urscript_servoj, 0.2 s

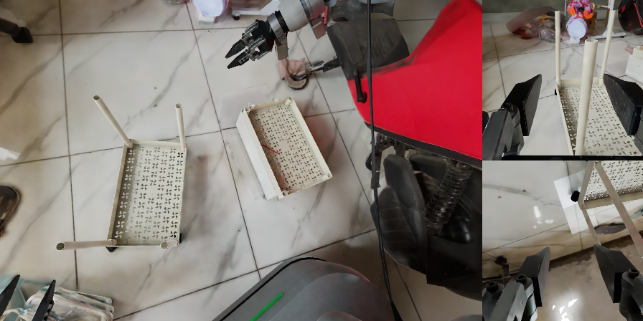R joints 32 50 -126 52 -77 -13 61, 582 -285 308, 19 72 -66, -86 44 24, 42. L joints 101 -50 -40 -89 -40 -28 50, 342 275 293, 71 -69 -11, -69 -72 2, 55. Camera 255 19 772, 16 -34 -93, -56 -80 19
servoj([0.5575, 0.8705, -2.1916, 0.8997, -1.3438, -0.2239, 1.0592]) # right
rq_move(149) # right
servoj([1.7636, -0.8717, -0.6949, -1.5605, -0.6958, -0.4967, 0.8693]) # left
rq_move(116) # left

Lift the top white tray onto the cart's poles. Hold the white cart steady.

servoj([0.5569, 0.8681, -2.2224, 0.9020, -1.3935, -0.2584, 1.0369]) # right
rq_move(164) # right
servoj([1.6911, -0.8943, -0.6437, -1.4681, -0.7067, -0.5672, 0.9397]) # left
rq_move(128) # left
